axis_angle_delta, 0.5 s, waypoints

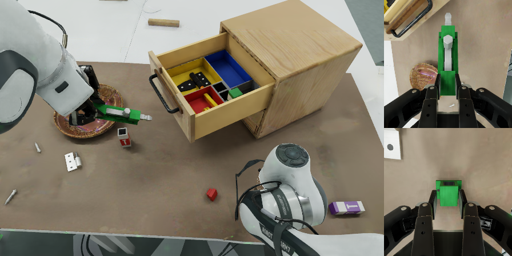R 278 -206 31, -1 0 -100, -99 11 1, 32. L 372 236 394, 33 -8 -94, -94 0 -33, 25. Camera -2 -3 862, 57 3 -82, 5 -100 0

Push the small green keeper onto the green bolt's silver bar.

right position: -0.3 -0.3 -0.3; rotation: -0.50 -0.39 -0.77 0.7; gripper: 3.2
left position: 0.0 0.0 0.0; gripper: 1.3
